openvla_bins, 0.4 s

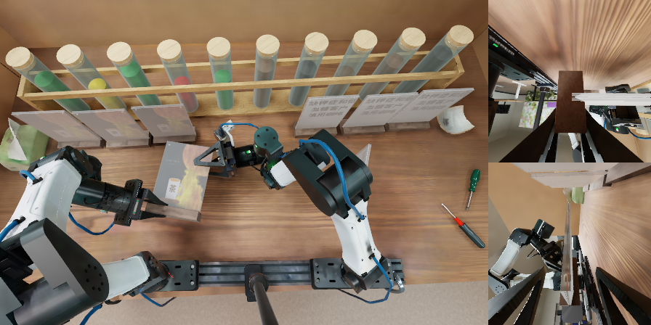R -111 9 708, -98 21 -5, 2 33 94, 72. L -202 115 653, 70 33 63, 16 -94 31, 23. Camera 786, 0 -31 -95

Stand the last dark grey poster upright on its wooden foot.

123 129 127 128 128 128 187 128 128 128 128 128 128 0
